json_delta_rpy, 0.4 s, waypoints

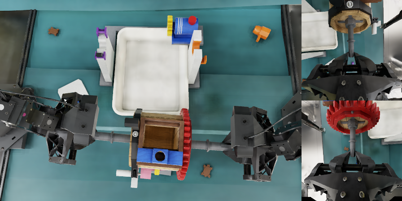R -88 -172 153, 0 51 -86, 100 -6 -3, 17. L -68 151 157, -4 -47 -88, -100 7 1, 17. Camera -176 0 785, 30 2 -95, 3 -100 -1

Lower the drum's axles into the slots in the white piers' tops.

{"right": {"position": {"x": 53.7, "y": 23.6, "z": 40.0}, "rotation": {"roll": 0.2, "pitch": 3.9, "yaw": 1.7}, "grip": 0.05}, "left": {"position": {"x": 41.1, "y": 23.4, "z": 36.2}, "rotation": {"roll": -0.8, "pitch": 3.3, "yaw": 2.0}, "grip": 0.04}}
